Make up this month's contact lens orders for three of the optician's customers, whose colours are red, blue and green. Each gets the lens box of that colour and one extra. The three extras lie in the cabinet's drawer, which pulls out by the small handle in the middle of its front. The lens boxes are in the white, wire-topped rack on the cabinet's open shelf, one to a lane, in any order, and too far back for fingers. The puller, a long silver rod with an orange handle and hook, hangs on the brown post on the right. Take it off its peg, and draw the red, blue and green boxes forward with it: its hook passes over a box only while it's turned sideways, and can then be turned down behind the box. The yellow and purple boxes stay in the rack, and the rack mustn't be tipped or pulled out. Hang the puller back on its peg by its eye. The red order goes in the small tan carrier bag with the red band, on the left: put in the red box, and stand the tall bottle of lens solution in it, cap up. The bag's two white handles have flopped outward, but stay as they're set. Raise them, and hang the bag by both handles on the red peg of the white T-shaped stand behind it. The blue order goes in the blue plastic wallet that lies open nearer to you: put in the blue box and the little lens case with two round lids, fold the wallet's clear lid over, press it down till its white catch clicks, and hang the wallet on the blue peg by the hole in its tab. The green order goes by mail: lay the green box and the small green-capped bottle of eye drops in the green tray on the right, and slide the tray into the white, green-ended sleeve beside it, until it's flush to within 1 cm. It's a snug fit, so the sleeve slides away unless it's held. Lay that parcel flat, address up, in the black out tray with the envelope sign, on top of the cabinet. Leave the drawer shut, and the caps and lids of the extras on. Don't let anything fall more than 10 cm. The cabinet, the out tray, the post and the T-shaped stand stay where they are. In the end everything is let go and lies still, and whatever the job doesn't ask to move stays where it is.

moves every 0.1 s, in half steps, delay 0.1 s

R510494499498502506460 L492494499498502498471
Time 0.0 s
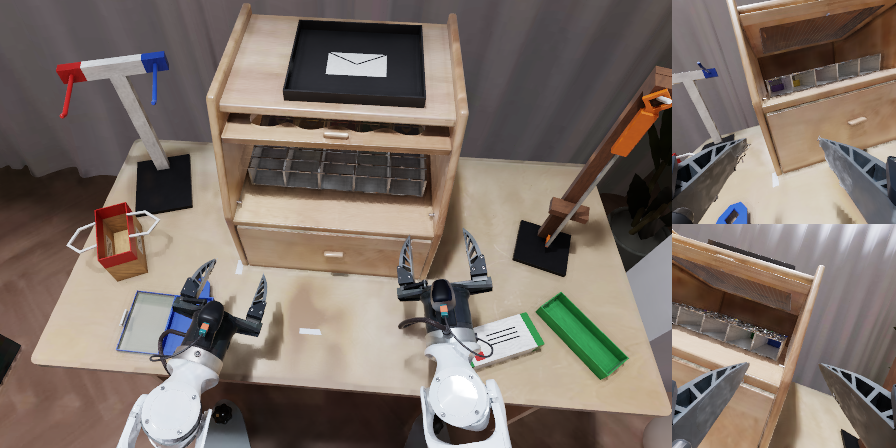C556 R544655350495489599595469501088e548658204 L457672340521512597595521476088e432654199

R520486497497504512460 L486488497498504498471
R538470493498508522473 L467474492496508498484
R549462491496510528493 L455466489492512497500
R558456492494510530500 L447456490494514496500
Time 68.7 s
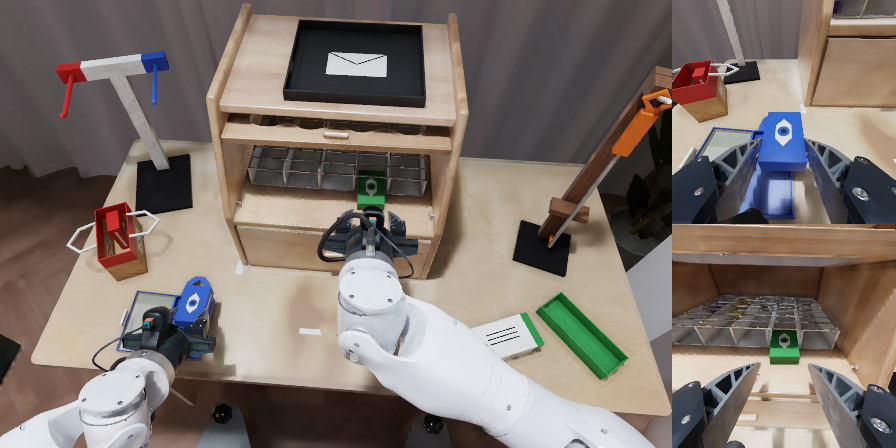C556 R517654360505541591600500495059e577642259 L434687326504559580600500495050e379624220

L480508499
L484506501
Re493510490 L486506501498498502490
Re493512490 L484508499
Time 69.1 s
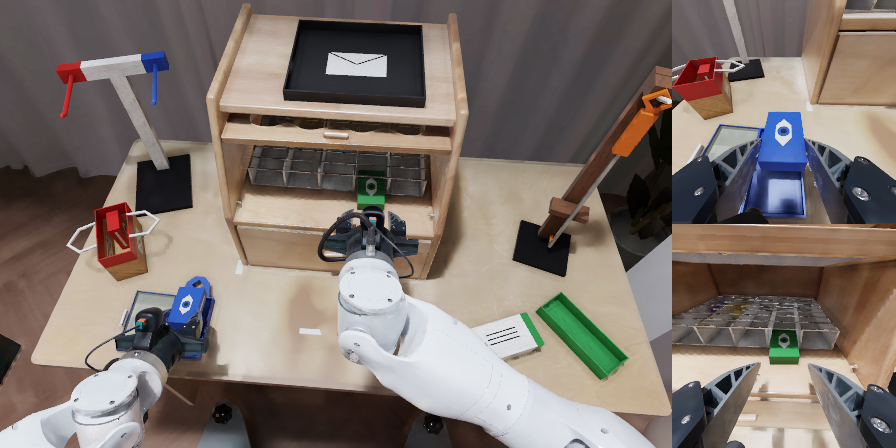C556 R517654360505541591600499495059e577642259 L431689326504560580600500495050e378622220

R502504498 L480506499
L484506501
L490504501e502502494
L494502500
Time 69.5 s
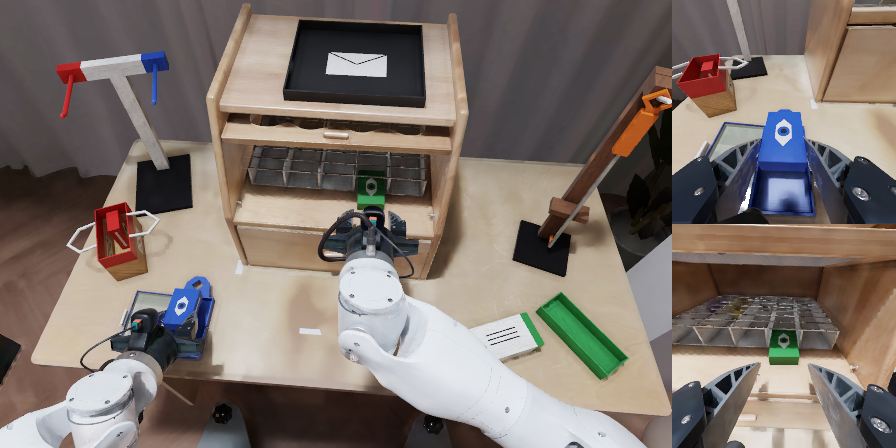C556 R517654360505541591600500495059e576643258 L428690325503560580600500496050e377621220

hold
hold
hold
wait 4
L502512502498500500490
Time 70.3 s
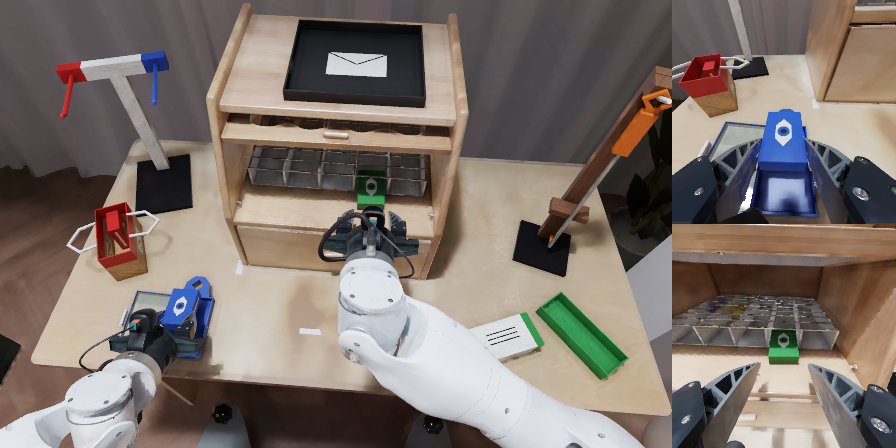C556 R517654360505541591600500495059e576643258 L428690325503560580600501496050e378621220

L502524502
L502516502
L500514500
L502516502
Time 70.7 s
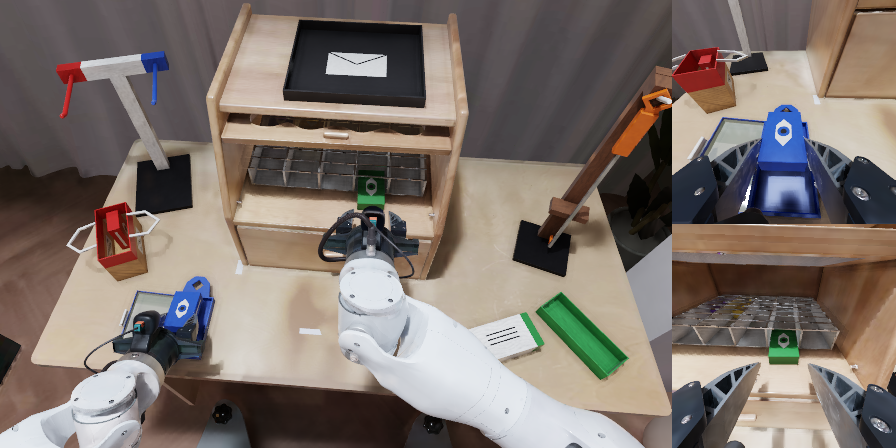C556 R517654360505541591600500495059e576643258 L428693326503561579600501496050e379624219

L502518500
L502514502
L502512502
L502514502
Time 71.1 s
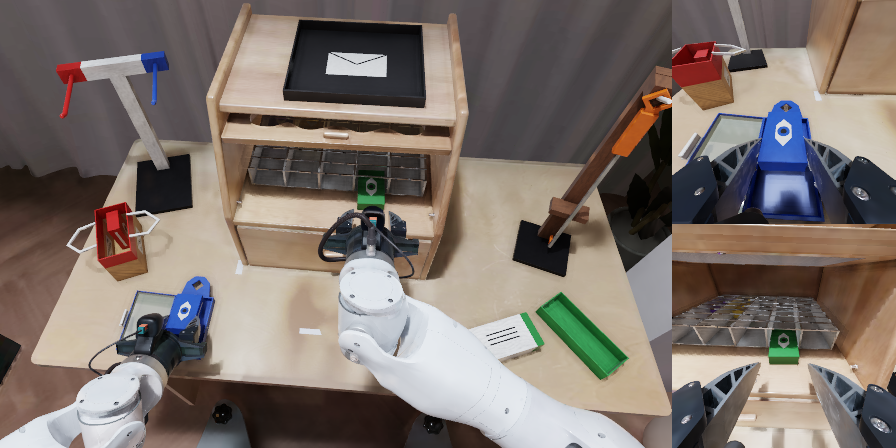C556 R517654360505541591600500495059e576643258 L428697326503561579600501496050e380626219

L502514500
L500510500
L502502502500502498517
L502498502500502498517
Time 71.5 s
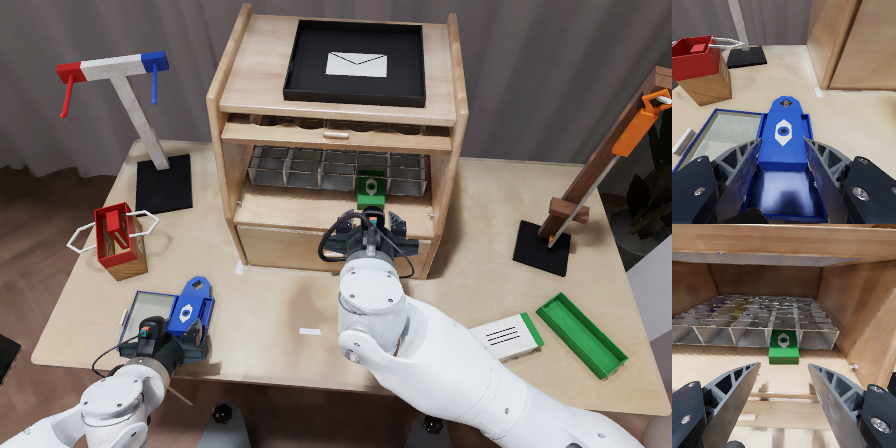C556 R517654360505541591600500495059e576643258 L428699326503561579600500496052e381627219

L498498502500500500511
hold
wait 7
R501504510
R499508520
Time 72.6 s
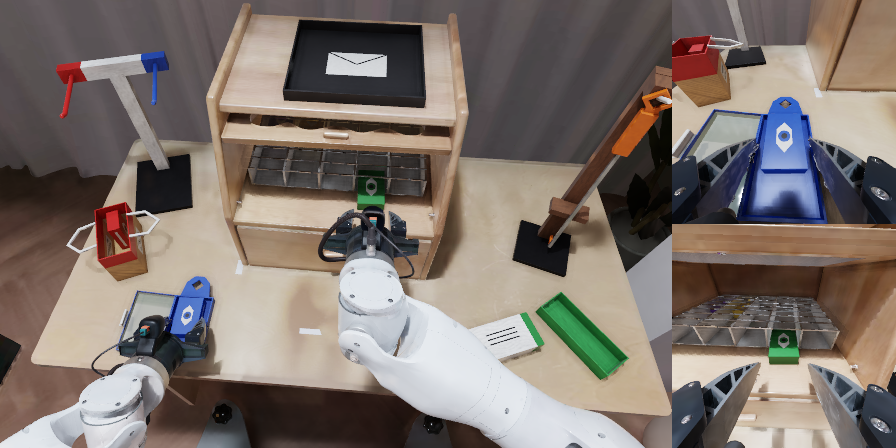C556 R517654360505541591600500495059e576643258 L428699326503561579600500496065e380626219

R504514534
R505518544
R507520544
R507520542
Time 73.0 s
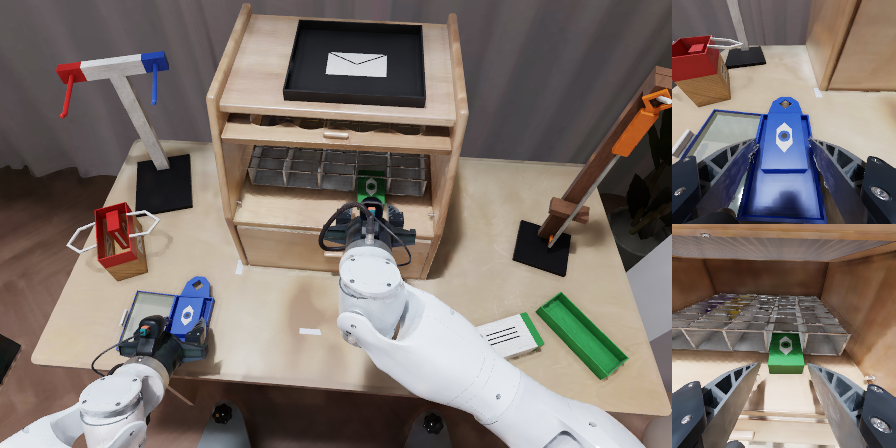C556 R517657367504541591600500495059e574643260 L428699326503561579600500496065e380626219

R504516532
R503510520
R503504510498500500481
R502502504498500500481
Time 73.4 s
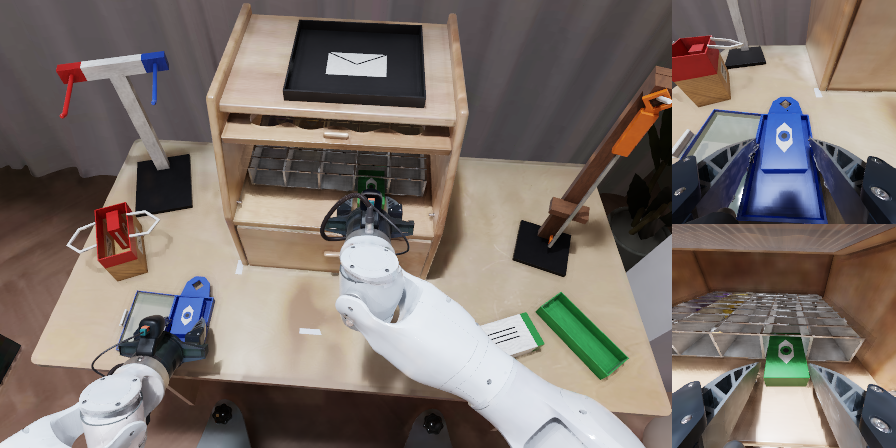C556 R517659372504541591600500495055e573642262 L428699326503561579600500496065e380626219

R504500502500500500490
R504500502500500500491
R504500502500502500491e496506496
R501494492e497508492
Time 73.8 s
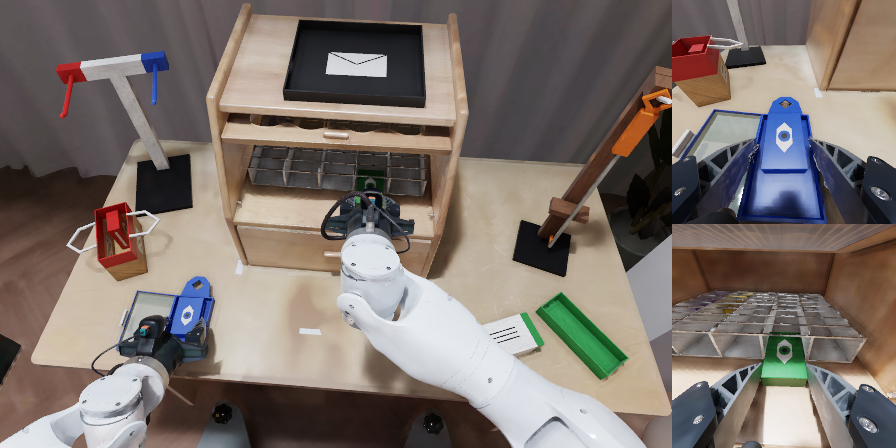C556 R517659372504541591600500495050e573642262 L428699326503561579600500496065e380626219

R501490480
R497488458
R498492446
R495498456
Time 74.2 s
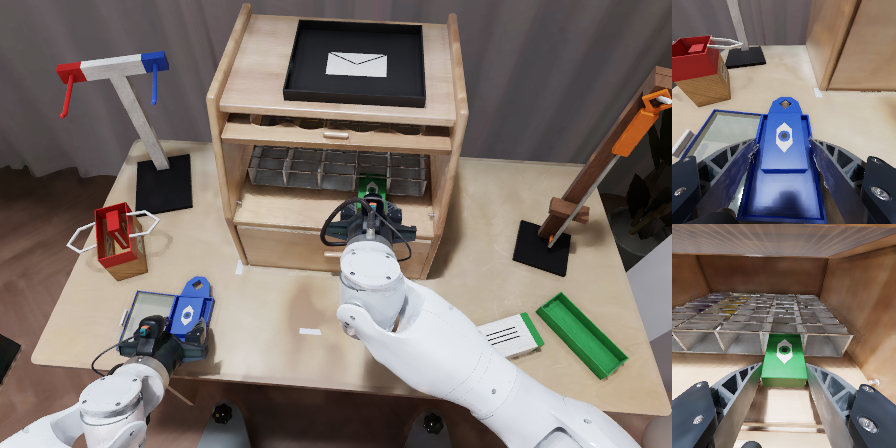C556 R517657367505541591600500494050e574643260 L428699326503561579600500496065e380626219

R495484458500490500490
R495470450500482500490
R497466460502484500490e534492470
R496470472502486500490e526492476
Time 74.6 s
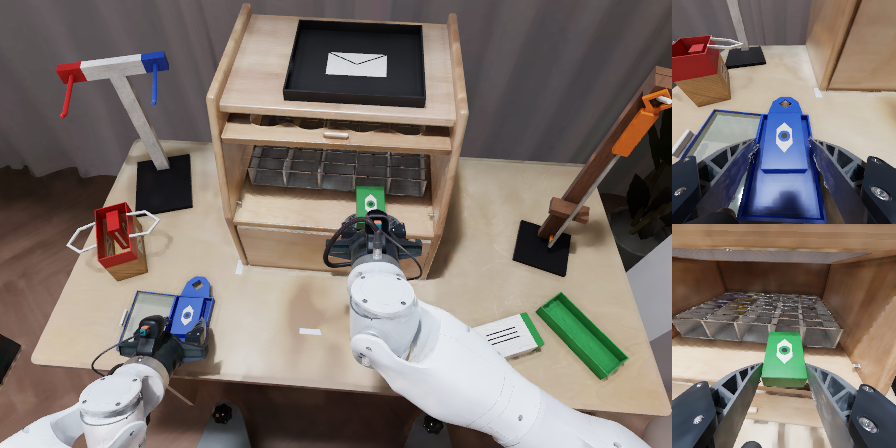C556 R516654357498542591600500502050e580642255 L428699326503561579600500496065e380626219

R501484486500492500490
R504492498
hold
hold
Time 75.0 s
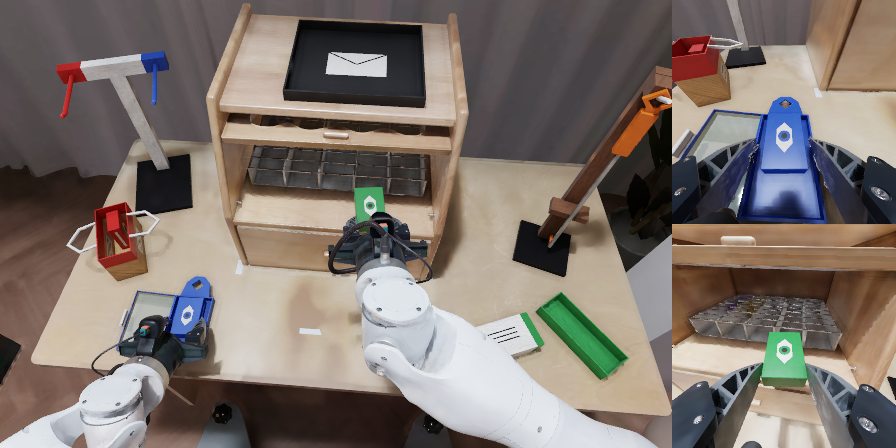C556 R516651355494542591600500507050e583641252 L428699326503561579600500496065e380626219

hold
R507500491500498498490 L500486500
R515502483 L498474500
R528508466500494496490 L498468502
R537512451500490494490 L498468500
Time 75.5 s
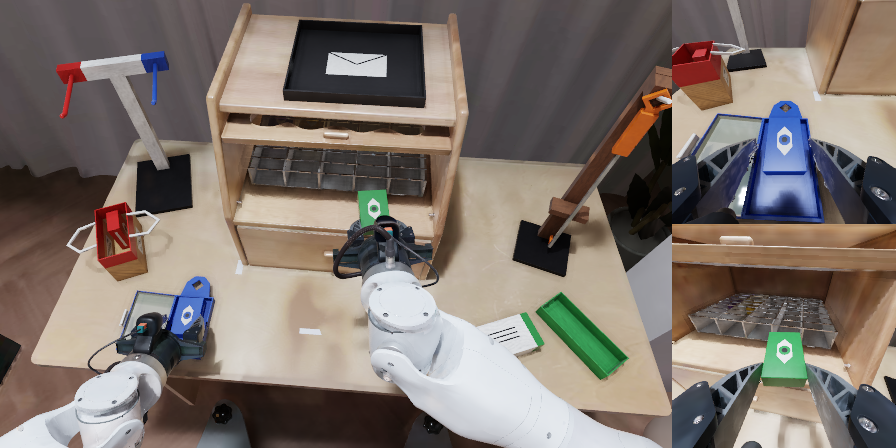C556 R518652352492542590600498509050e586639249 L428696326503562579600500496065e379624220

R544514447499490492490 L500480500
R542514445500490494490 L500494500
R545514449500490494490
R547516451498490494490
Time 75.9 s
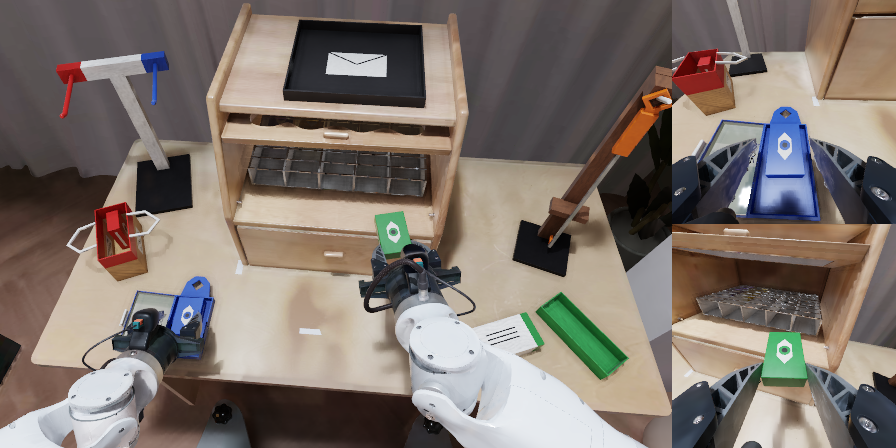C556 R527654342487542590598494517050e599628238 L428692326504561579600500495065e378622220

R549518458498490494490
R552520462498492496490
R556522468496492496490
R556524472494492496490
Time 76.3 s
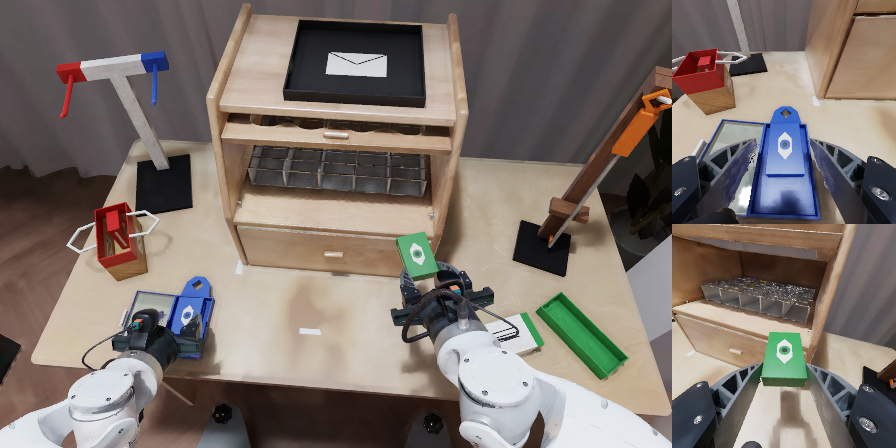C556 R537658334482544588597492524050e609609229 L428692326503561579600500496065e378622220

R561524482496492496490
R565528487496492498490
R570532491494494498490
R572534495492494499490
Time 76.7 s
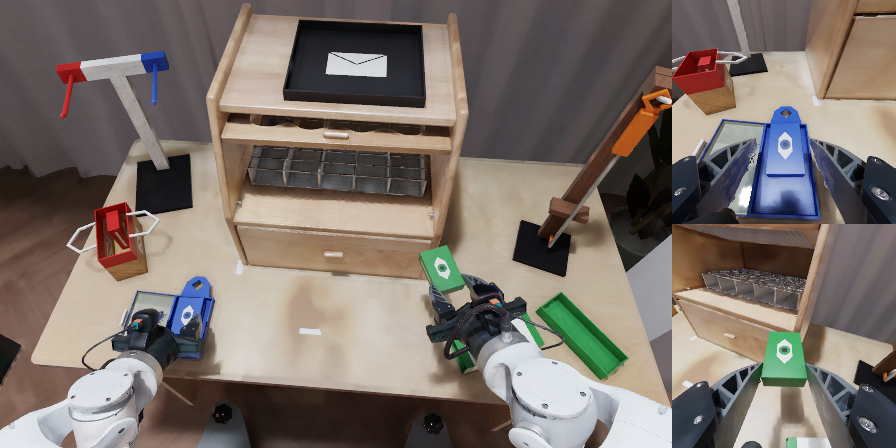C556 R549662330476547585595493531050e612590226 L428692326503561579600500496065e378622220

R572532497494494500490
R576532497494494498490
R574534495494494498490
R574530495494494500490
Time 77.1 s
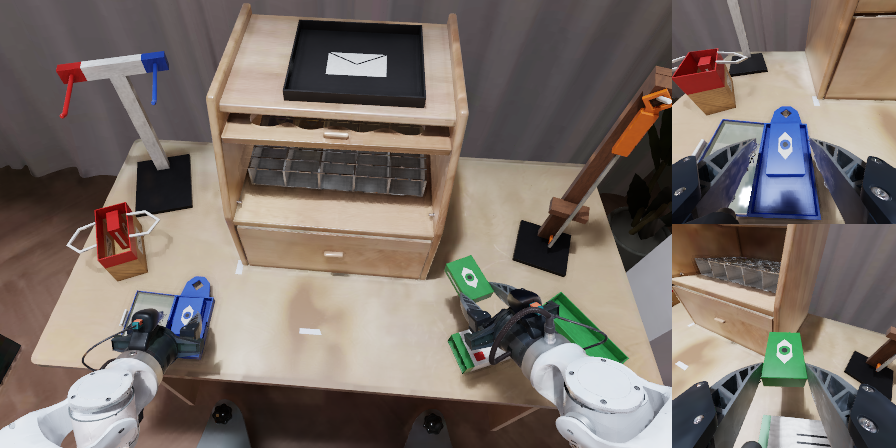C556 R562668329470550581593495537050e611580225 L428692326503561579600500496065e378622220

R574530493494496498490e497478508
R576528495494496498490e497484508
R572528493494494498490
R576524495496494498490
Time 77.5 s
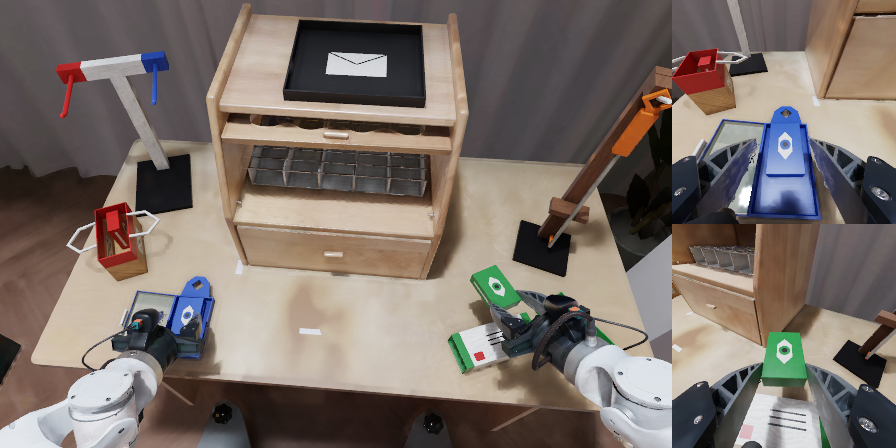C556 R575674328466553577591498542050e611577226 L428692326503561579600500496065e378622220

R576524491496494498490
R576524491496496498490
R574524491496496498490
R573524489496494498490
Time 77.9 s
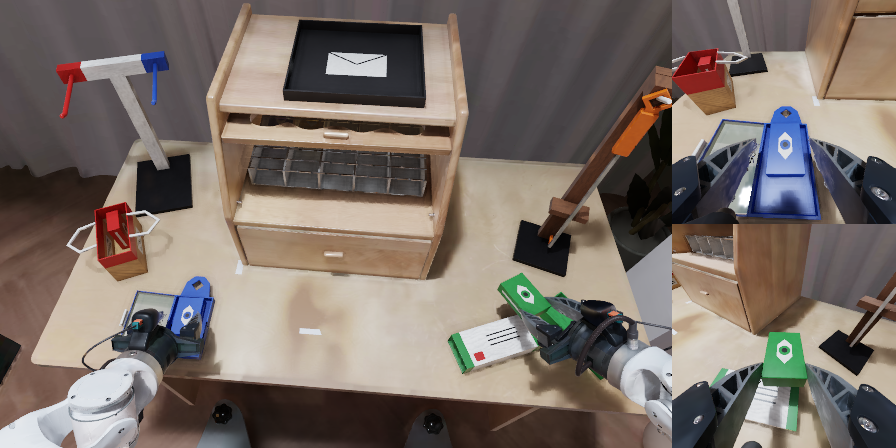C556 R589678326462556574588499547050e611578226 L428692326503561579600500496065e378622220

R575522489496494496490
R576520491496496496490
R574518491498496496490
R568518491498496496490
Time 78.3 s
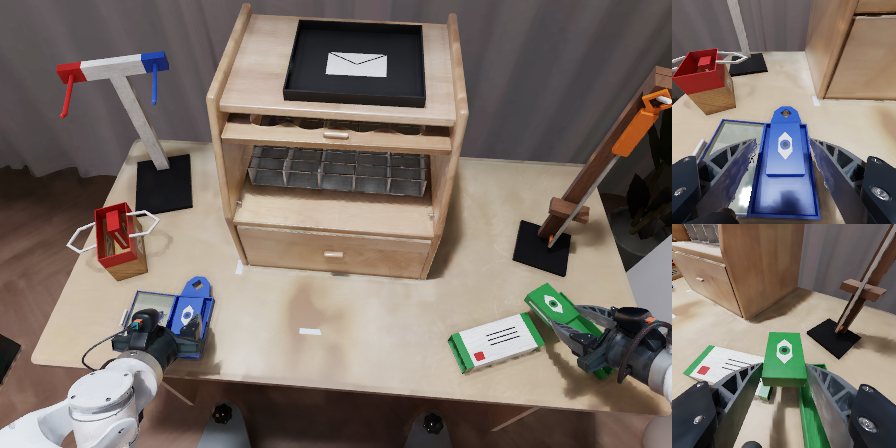C556 R603683323458559570586500551050e611583226 L428692326503561579600500496065e378622220

R548510495
R538508497498498498490
R534508496
R534506500500498500490
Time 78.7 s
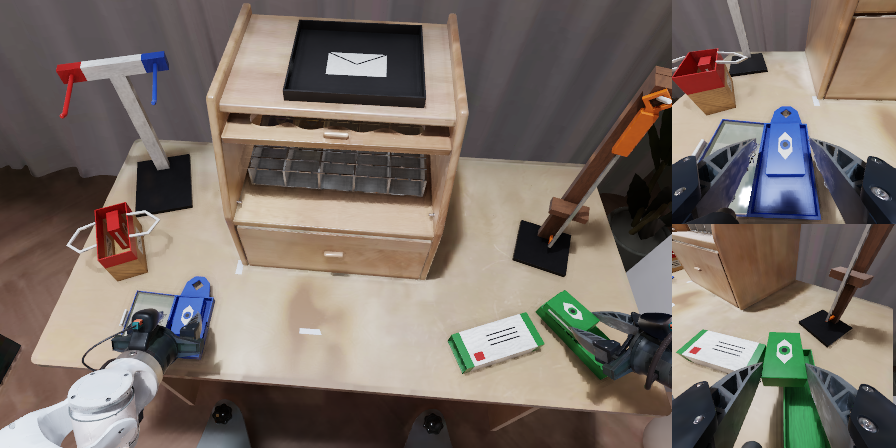C556 R612685321457560567584500554050e612589226 L428692326503561579600500496065e378622220

R528504498
R524502500
R518502501
R514502499500498498490
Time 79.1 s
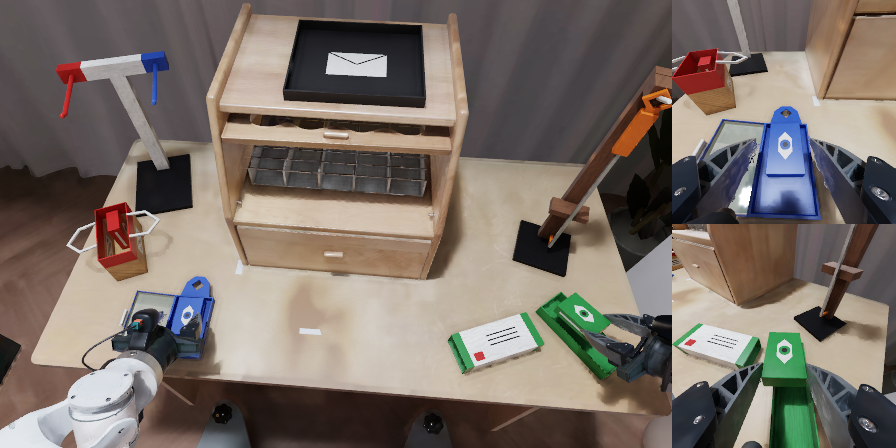C556 R616686321456561566584500555050e612593226 L428692326503561579600500496065e378622220

R514502499
R516502501
R516504499
R512502499
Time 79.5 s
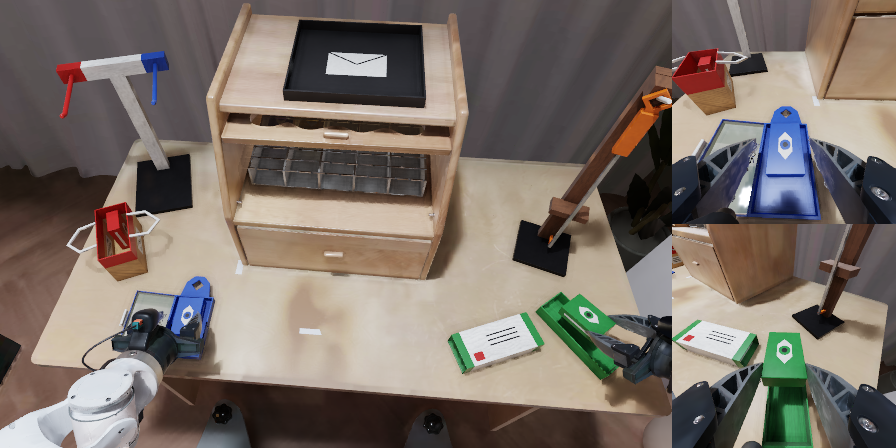C556 R619687320456561566583500556050e612595226 L428692326503561579600500496065e378622220

R506500502
hold
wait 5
R496504504
R495508508
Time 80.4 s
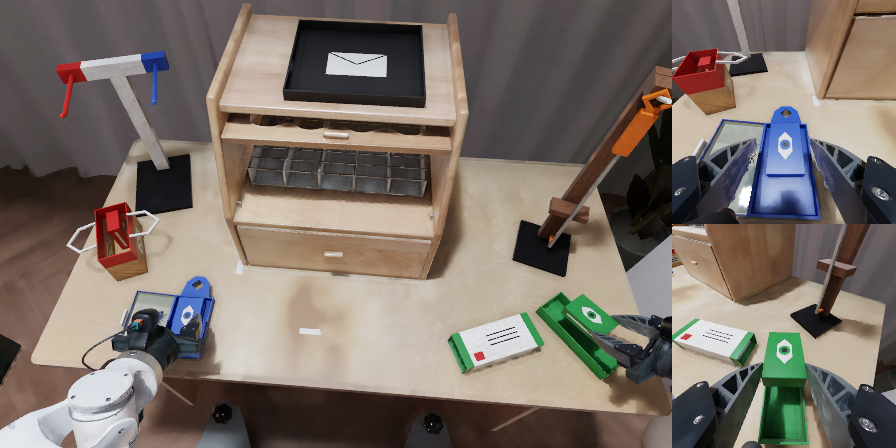C556 R620687320456561566583500556050e611596226 L428692326503561579600500496065e378622220

R487514521498498500490
R486518529
R490506525
R495510514
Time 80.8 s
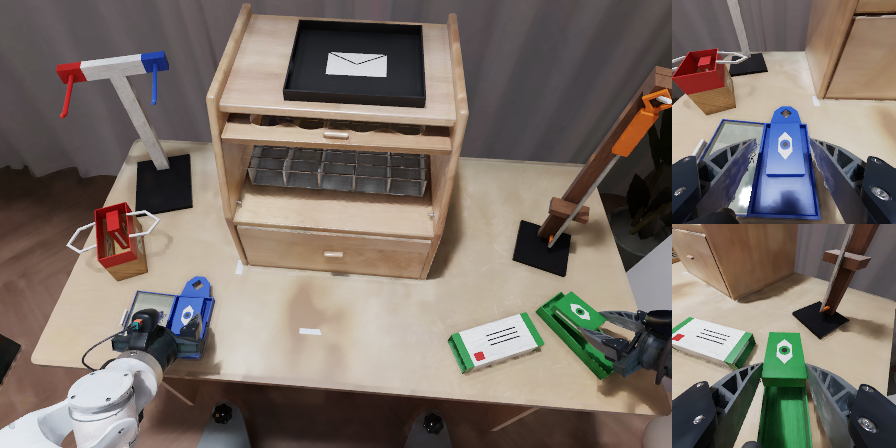C556 R617691324455562564582500557050e611602227 L428692326503561579600500496065e378622220

R499520508
R496520506
R500514504
R502514502
